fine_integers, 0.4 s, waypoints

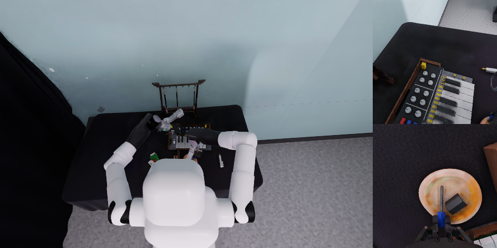R 426 -77 31, 0 0 -100, 44 90 0, 12. L 567 2 133, 23 -67 -70, -95 -32 0, 29. Camera -148 -30 1257, 57 1 -82, -1 -100 -1
42639,-7702,3127,7031,30585,18,1191,56739,222,13341,20671,-14865,8637,2893

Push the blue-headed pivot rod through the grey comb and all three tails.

42698,-7876,7708,7107,30556,41,0,56737,221,13344,20675,-14858,8641,2950
